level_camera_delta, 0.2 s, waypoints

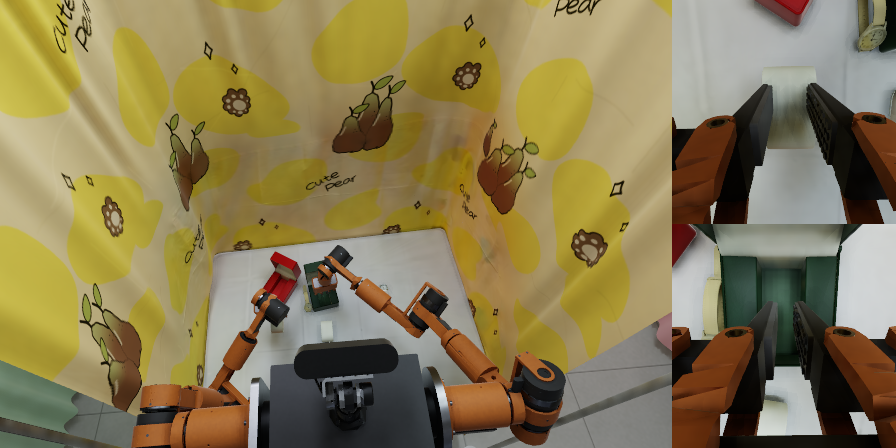R -82 1412 663, -6 97 25, 97 0 24, 12. L -248 1364 546, -2 98 21, 100 0 8, 26. Camera 1481, -2 82 57, 100 3 0

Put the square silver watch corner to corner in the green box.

R498498500500500500502 L513507499499500500490
